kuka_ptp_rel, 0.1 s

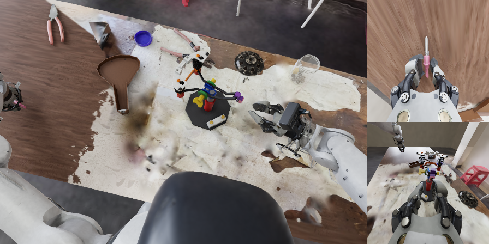R joints 37 -23 -42 -104 -14 -34 -19, 460 -128 229, 34 94 -9, 94 -33 10, 22. L joints 154 26 -116 -36 -58 31 -53, 369 768 35, 6 28 -96, 96 -26 -1, 16. Camera 159 27 868, 31 7 -95, 22 -98 0

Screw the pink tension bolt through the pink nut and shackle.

R: PTP_REL {A1 -0.36, A2 -0.90, A3 0.56, A4 1.18, A5 -3.89, A6 -1.33, A7 -2.47}
R: GRIP(22.2)
L: PTP_REL {A1 -6.13, A2 -1.99, A3 1.66, A4 -4.44, A5 2.69, A6 2.36, A7 -0.44}
L: GRIP(0.0)
